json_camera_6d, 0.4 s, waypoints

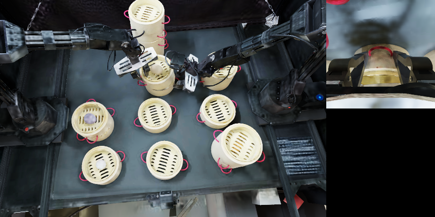R 54 -117 848, -58 19 79, -18 92 -35, 41. L -78 -124 774, 16 32 94, -89 45 0, 12. Camera 778, -2 -37 -93
{"right": {"position": [0.054, -0.117, 0.848], "rotation": [0.796, 0.343, 0.498, -0.177, 0.920, -0.350], "gripper": 0.041}, "left": {"position": [-0.078, -0.124, 0.774], "rotation": [0.419, 0.836, -0.353, -0.894, 0.448, 0.001], "gripper": 0.012}}

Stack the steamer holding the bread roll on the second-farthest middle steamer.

{"right": {"position": [0.054, -0.117, 0.848], "rotation": [0.796, 0.343, 0.499, -0.178, 0.920, -0.350], "gripper": 0.000}, "left": {"position": [-0.074, -0.122, 0.787], "rotation": [0.426, 0.835, -0.349, -0.897, 0.439, -0.046], "gripper": 0.000}}
